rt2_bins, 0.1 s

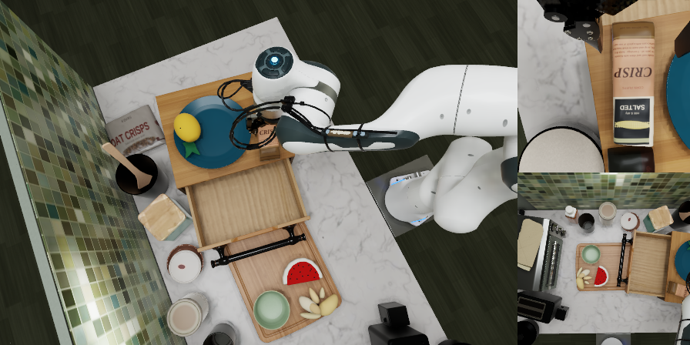R 384 -359 215, 2 1 -100, 95 -31 1, 82. Camera 551 -66 1127, -9 -21 -97, -92 39 1

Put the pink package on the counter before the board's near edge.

0 128 128 128 128 128 128 21
